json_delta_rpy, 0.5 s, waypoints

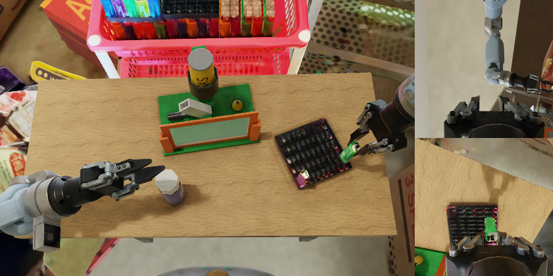R 373 -280 633, -8 23 -97, -94 -34 -1, 21. L 306 82 769, 15 -89 43, -7 -44 -89, 33. Camera 136 -29 1364, 34 4 -94, -1 -100 -4

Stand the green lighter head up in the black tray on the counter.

{"right": {"position": {"x": -0.3, "y": -6.0, "z": -16.6}, "rotation": {"roll": -1.3, "pitch": 0.0, "yaw": 0.5}, "grip": 0.00}, "left": {"position": {"x": -1.0, "y": 1.9, "z": -3.4}, "rotation": {"roll": 0.2, "pitch": 0.3, "yaw": 0.0}, "grip": 0.33}}
